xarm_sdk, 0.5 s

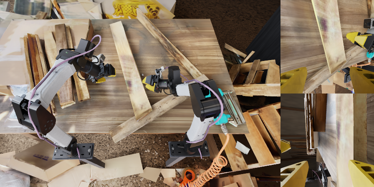R 352 -90 122, 24 92 -30, 9 -33 -94, 59. L 321 108 240, 19 -53 -83, 4 -84 54, 63. Camera -162 -50 903, 50 0 -87, -2 -100 -1
right.set_servo_cartesian([352.3, -89.6, 121.9, -107.5, -9.3, -11.9])
right.set_gripper_position(532)
left.set_servo_cartesian([321.3, 107.9, 240.0, 146.9, -7.9, 7.7])
left.set_gripper_position(571)

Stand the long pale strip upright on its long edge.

right.set_servo_cartesian([374.0, -113.1, 93.3, -110.9, -8.1, -20.2])
right.set_gripper_position(543)
left.set_servo_cartesian([349.9, 196.0, 220.4, 163.4, -18.7, 13.8])
left.set_gripper_position(644)
